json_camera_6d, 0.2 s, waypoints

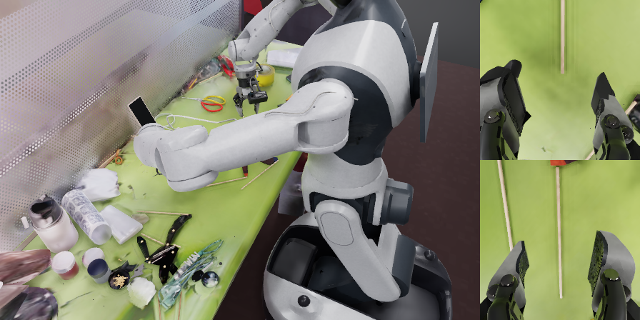R 33 -181 1459, 9 90 43, -97 18 -18, 59. L -153 57 1222, 33 40 86, 30 81 -49, 59. Camera 1010, 0 -69 -72
{"right": {"position": [0.033, -0.181, 1.459], "rotation": [0.245, 0.401, -0.882, -0.965, 0.184, -0.185], "gripper": 0.059}, "left": {"position": [-0.153, 0.057, 1.222], "rotation": [0.894, -0.423, -0.146, 0.305, 0.814, -0.494], "gripper": 0.059}}

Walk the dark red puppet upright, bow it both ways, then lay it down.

{"right": {"position": [0.036, -0.181, 1.460], "rotation": [0.243, 0.402, -0.883, -0.965, 0.191, -0.178], "gripper": 0.060}, "left": {"position": [-0.154, 0.057, 1.222], "rotation": [0.895, -0.423, -0.143, 0.306, 0.814, -0.494], "gripper": 0.060}}
